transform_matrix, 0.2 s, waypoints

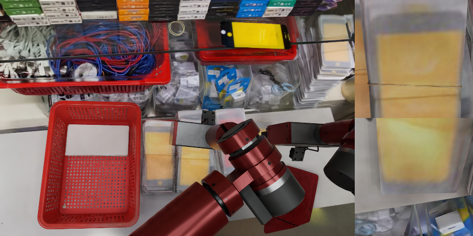R 505 -158 101, 20 7 -98, 11 99 9, 78. L 514 58 148, 24 -5 -97, -19 -98 0, 78. Camera 367 208 781, 29 -15 -94, -12 -99 12
right matrix: -0.975 0.107 0.196 0.505 0.123 0.990 0.071 -0.158 -0.186 0.094 -0.978 0.101; gripper: 0.078
left matrix: 0.952 -0.193 0.236 0.514 -0.187 -0.981 -0.048 0.058 0.241 0.002 -0.971 0.148; gripper: 0.078

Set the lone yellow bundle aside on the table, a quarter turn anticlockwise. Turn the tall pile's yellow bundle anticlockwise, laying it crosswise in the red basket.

right matrix: -0.966 0.206 0.158 0.503 0.218 0.974 0.064 -0.152 -0.141 0.097 -0.985 0.105
left matrix: 0.953 -0.194 0.235 0.514 -0.187 -0.981 -0.049 0.057 0.240 0.002 -0.971 0.148
